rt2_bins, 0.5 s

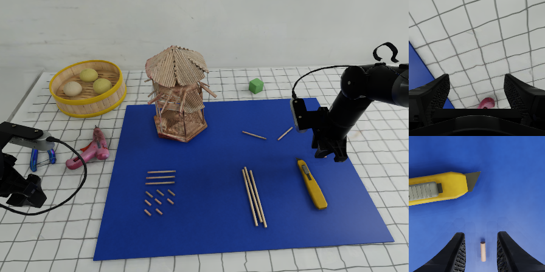R 407 -234 43, 7 2 -100, 100 -3 7, 21. L 269 396 107, 11 -5 -99, 31 95 -2, 70. Camera 27 60 535, 66 -2 -75, -3 -100 0

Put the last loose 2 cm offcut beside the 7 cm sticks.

0 132 117 127 127 127 133 199 128 128 128 128 128 128 77
